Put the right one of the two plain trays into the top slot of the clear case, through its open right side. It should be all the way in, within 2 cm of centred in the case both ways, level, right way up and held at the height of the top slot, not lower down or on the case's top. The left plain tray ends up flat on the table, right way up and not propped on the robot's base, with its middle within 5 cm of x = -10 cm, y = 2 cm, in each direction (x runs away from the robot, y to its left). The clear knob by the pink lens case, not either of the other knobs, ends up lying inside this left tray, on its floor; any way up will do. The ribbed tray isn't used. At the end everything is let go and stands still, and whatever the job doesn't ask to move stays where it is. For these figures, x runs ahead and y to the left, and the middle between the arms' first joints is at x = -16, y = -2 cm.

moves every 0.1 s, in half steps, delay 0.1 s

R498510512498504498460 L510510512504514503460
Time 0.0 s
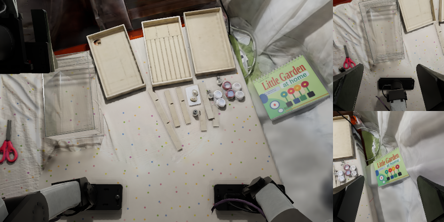C576 R601616305501553585600499500087 L436618303501589546600499501087

R496522522495510495460 L518522522505528505460
R481536537493510495460 L532538524505542507460
R467538547493508493477 L541542522507550507478
R475520538497508493484 L538524515509544504485
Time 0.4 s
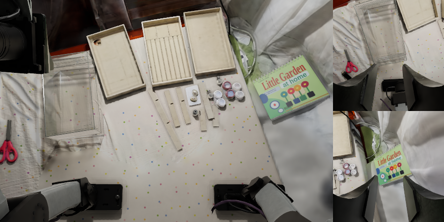C576 R597625310501559581600499500030 L439626305504591542599501487030

R473516536499508492495 L538520513510542502500
R470518539499506492500 L540522513510542502500
R467522539499504494500 L539526509506540501500
R464526542499502496500 L541530509504542501500
